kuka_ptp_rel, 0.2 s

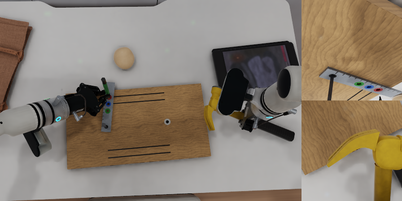R joints 99 77 -49 92 0 9 -71, 306 -269 83, 5 -6 -100, 94 -34 7, 23. L joints -19 -95 123 70 -103 -33 -104, 379 101 64, 40 -67 -63, 86 51 0, 9. Camera 150 13 853, 26 -4 -97, -3 -100 4

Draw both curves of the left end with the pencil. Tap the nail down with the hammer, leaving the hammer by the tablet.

R: PTP_REL {A1 0.76, A2 9.93, A3 -7.87, A4 -4.36, A5 -4.13, A6 -0.41, A7 -2.28}
R: GRIP(10.3)
L: GRIP(0.0)
